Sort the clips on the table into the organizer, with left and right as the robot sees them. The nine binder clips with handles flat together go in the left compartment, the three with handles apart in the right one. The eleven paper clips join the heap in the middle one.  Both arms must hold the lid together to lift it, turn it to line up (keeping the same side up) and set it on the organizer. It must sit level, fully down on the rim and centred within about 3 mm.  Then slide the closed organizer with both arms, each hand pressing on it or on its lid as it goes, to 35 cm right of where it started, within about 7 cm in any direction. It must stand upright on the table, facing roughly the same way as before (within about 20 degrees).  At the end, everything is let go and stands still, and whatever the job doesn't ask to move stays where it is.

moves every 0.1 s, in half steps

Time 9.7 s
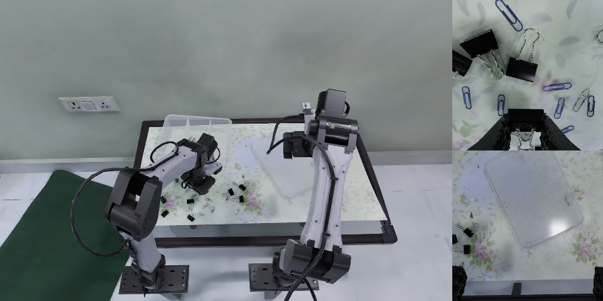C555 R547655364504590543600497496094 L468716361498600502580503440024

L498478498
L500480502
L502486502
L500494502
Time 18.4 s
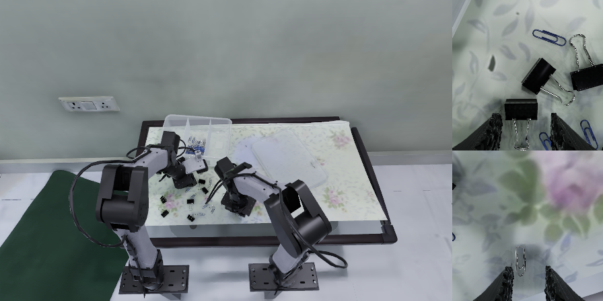C555 R502726346502600496589496454026 L458723376535592516537503407037

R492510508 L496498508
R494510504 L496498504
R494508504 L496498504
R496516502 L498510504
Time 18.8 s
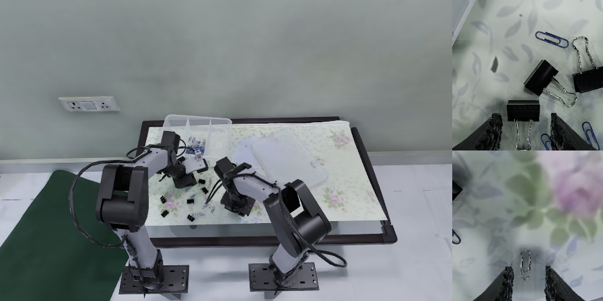C555 R501726347501600497589497455026 L458723376535592517538503407037

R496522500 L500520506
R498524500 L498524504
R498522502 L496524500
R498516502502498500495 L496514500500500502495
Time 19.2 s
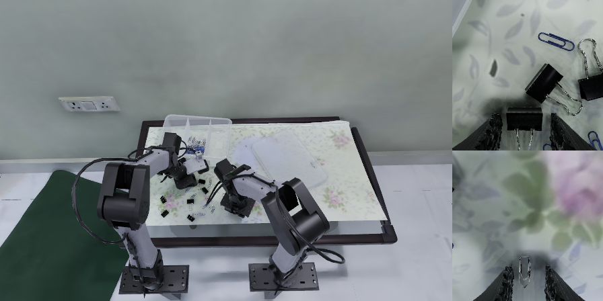C555 R501728346501600496589497455025 L459726377535592517538503408037

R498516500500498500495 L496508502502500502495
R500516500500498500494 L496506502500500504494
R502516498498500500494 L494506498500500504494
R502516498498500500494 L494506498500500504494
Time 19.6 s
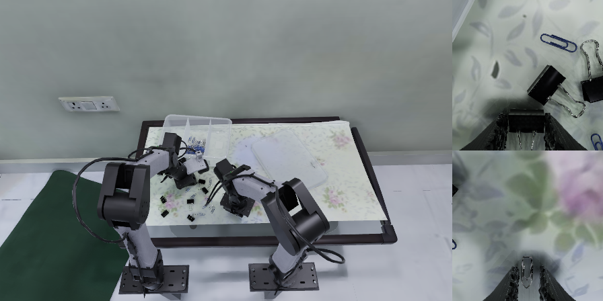C555 R501728346501600497589498455018 L459726377535592518538503408029

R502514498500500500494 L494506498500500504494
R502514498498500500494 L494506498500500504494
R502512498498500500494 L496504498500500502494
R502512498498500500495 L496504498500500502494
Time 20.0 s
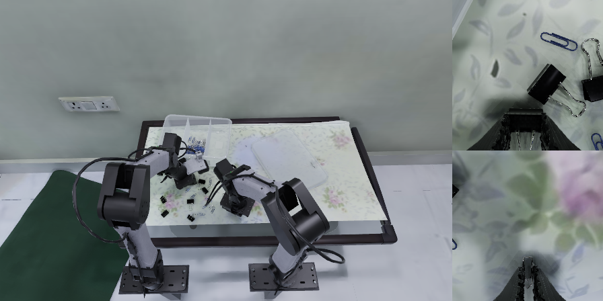C555 R501728347501600497589498455008 L458726377535592518538504408024

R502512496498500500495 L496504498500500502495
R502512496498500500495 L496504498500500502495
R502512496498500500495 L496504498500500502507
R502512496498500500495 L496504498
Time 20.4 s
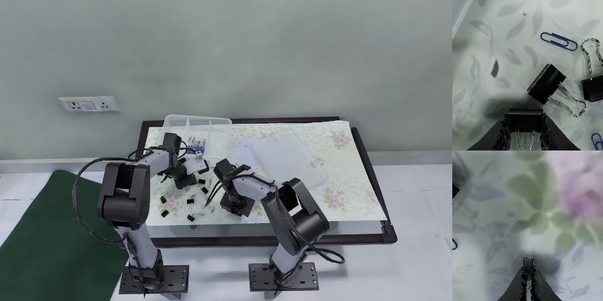C555 R501728347501600497589498455006 L458726377535592518538504408024

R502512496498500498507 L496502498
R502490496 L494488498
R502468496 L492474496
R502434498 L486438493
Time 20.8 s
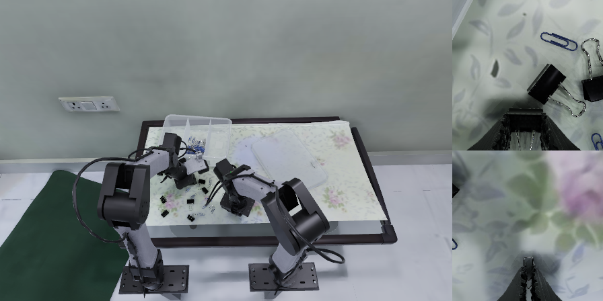C555 R501728346501600496589497455007 L458726377534592518538503408024

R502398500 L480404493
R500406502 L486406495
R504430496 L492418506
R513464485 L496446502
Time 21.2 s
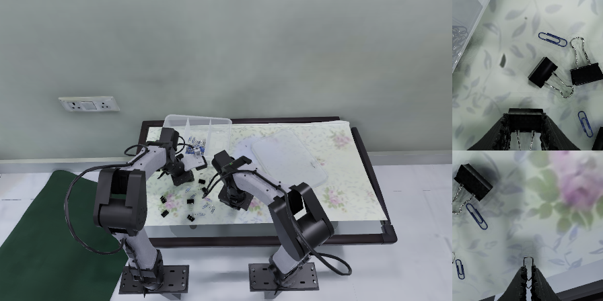C555 R500719348500600497589498455007 L457718376533593518538504408024

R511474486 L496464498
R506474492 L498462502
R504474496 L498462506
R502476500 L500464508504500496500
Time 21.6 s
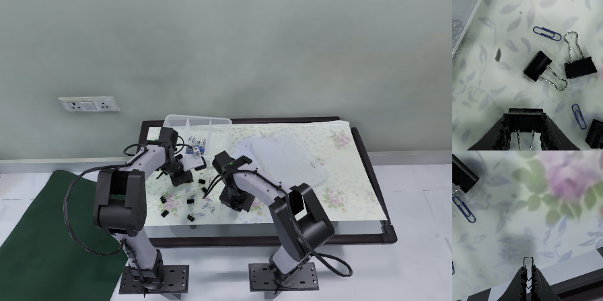C555 R501717346502600495589496455007 L456717376532593516538503408024

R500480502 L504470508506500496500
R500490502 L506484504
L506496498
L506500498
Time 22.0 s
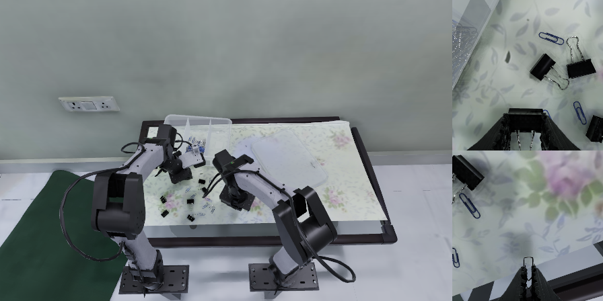C555 R501716346501600496590497455007 L456714376532593519538505408024

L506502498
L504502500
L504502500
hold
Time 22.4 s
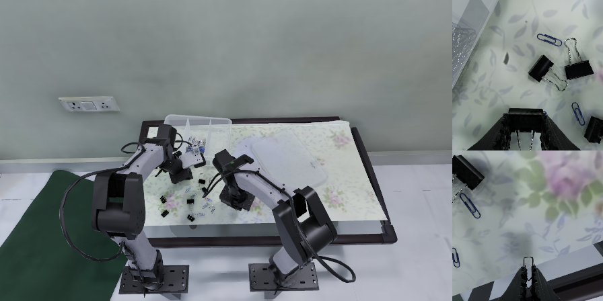C555 R501715346501600496590497456007 L456714376533593518538504408024

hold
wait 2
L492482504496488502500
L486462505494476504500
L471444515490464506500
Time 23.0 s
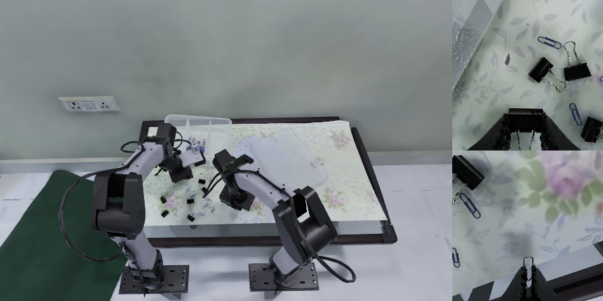C555 R501715346501600496590497456007 L456711377533593518542503409024

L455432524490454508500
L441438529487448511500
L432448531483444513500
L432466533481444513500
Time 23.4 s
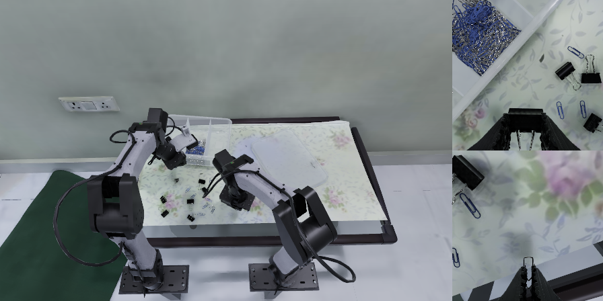C555 R501715346501600496590497456007 L450698384528593525561503421024

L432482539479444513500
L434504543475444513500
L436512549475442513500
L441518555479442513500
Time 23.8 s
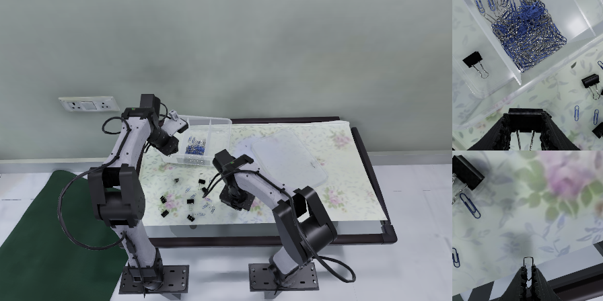C555 R501715346501600496590497456007 L443694393521594526579500438024

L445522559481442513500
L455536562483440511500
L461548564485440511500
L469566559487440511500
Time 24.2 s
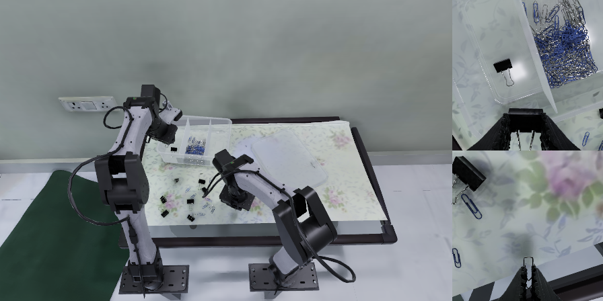C555 R501715346501600496590498456007 L440696403513596525592498460024

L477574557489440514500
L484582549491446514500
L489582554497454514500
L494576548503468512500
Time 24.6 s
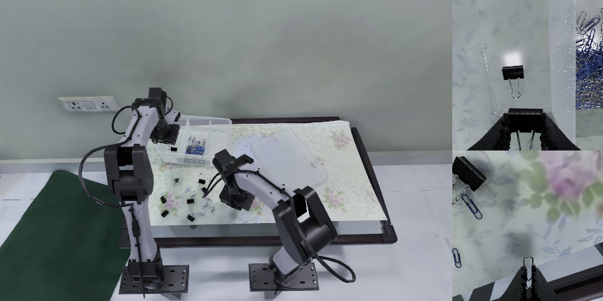C555 R501715346501600497590498456007 L439707407506598521598498482024

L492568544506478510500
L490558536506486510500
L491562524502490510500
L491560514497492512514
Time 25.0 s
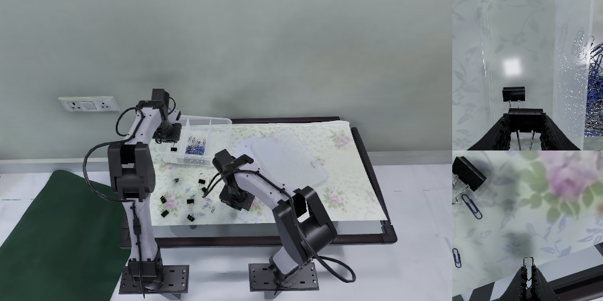C555 R501715346501600497590498456007 L440710412505597525599498487026

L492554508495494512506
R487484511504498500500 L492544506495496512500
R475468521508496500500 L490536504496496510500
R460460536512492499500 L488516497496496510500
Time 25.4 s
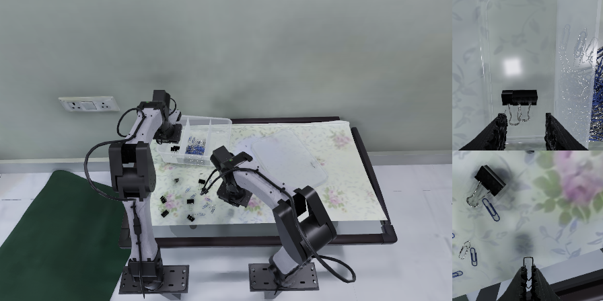C555 R498713349499600500590501456007 L440711412505597524599498487030

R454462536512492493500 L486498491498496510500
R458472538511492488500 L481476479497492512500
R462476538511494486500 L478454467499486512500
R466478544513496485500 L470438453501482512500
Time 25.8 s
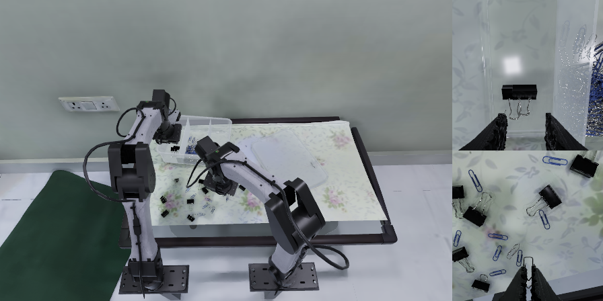C555 R487707357497600508593506463007 L440710411505597524599498488030

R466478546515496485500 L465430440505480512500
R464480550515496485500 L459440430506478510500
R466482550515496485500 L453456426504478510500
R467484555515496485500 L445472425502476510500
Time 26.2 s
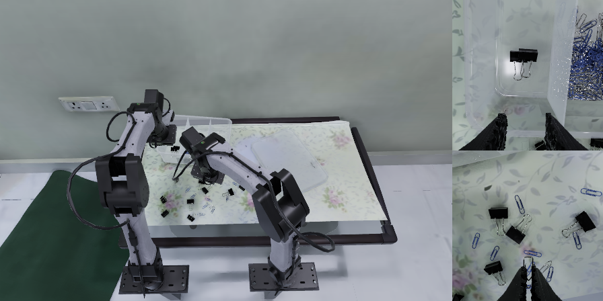C555 R478702366498599517594507467007 L438699401503596528600498494030

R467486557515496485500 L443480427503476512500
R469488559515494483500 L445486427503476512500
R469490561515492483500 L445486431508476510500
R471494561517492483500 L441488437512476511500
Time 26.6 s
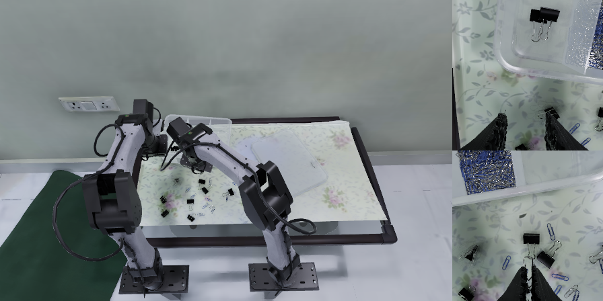C555 R469699378500596526595508471007 L432696386500596527600498504030

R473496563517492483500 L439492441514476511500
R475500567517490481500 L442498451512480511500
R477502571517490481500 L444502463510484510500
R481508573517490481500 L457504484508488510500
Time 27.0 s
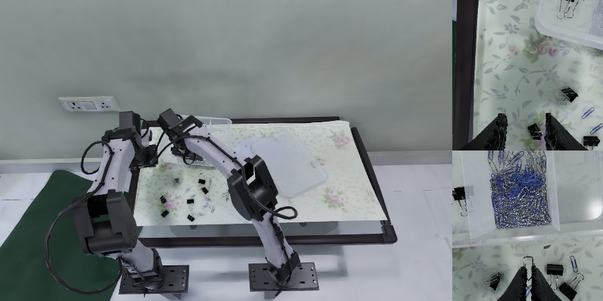C555 R462697389501594534597508476007 L426695376498596530599498512030

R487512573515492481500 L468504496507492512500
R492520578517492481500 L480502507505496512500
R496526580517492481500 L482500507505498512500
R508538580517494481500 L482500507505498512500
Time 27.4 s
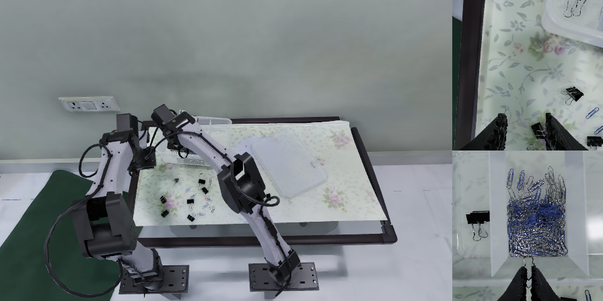C555 R457700400504591541598503482007 L424696375497595530599498514030

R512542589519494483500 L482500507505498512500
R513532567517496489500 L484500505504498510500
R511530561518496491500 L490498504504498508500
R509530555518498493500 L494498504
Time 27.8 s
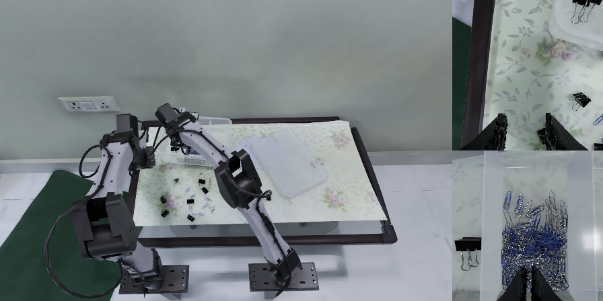C555 R458705408507589545599500485007 L423696376493595532599502515030

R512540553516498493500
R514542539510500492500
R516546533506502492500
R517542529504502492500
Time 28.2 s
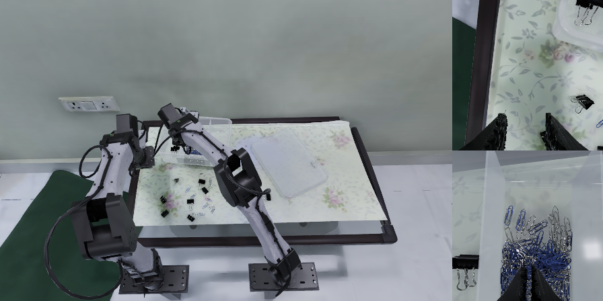C555 R458708413506587550599500488007 L422695376492594533599503516030

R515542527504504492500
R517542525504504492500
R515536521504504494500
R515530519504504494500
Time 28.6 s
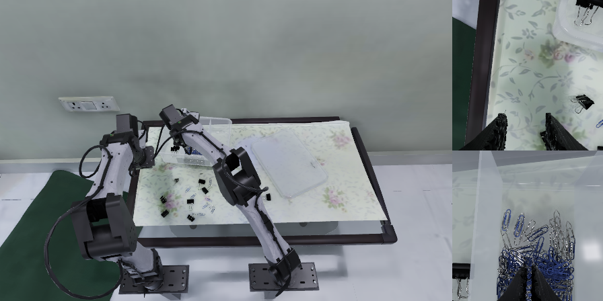C555 R458711415506586550599500488007 L422695376492594533599503516030

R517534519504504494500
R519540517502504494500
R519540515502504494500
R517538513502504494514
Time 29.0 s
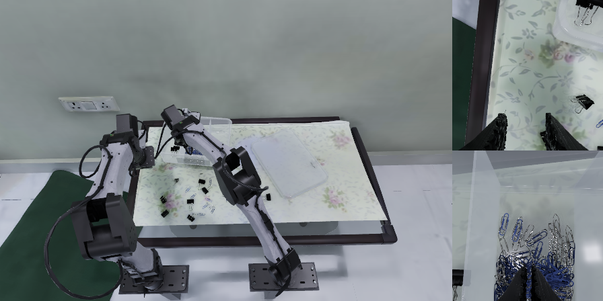C555 R459712416506586551599500488009 L422695376492594533599503516030

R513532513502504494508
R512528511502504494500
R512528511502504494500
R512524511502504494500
